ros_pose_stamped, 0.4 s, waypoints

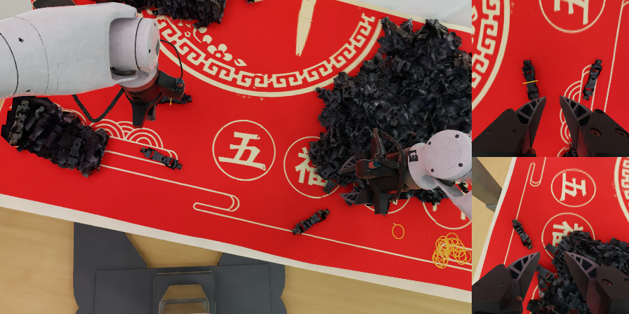R 283 -349 65, 2 39 -92, 100 -7 0, 46. L 448 66 51, -3 -9 -100, -99 15 1, 35. Camera 139 -4 851, 25 -13 -96, -3 -99 12
right_pose: {position: {x: 0.2827, y: -0.3486, z: 0.0655}, orientation: {x: -0.718, y: -0.667, z: -0.145, w: 0.138}}
right_gripper: {position: 0.0463}
left_pose: {position: {x: 0.4482, y: 0.0662, z: 0.0515}, orientation: {x: 0.651, y: -0.758, z: 0.027, w: 0.041}}
left_gripper: {position: 0.0349}

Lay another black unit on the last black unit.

right_pose: {position: {x: 0.1819, y: -0.4787, z: 0.0483}, orientation: {x: -0.746, y: -0.666, z: -0.005, w: 0.001}}
right_gripper: {position: 0.0460}
left_pose: {position: {x: 0.3659, y: 0.0759, z: 0.0484}, orientation: {x: 0.535, y: -0.835, z: 0.068, w: 0.109}}
left_gripper: {position: 0.0363}
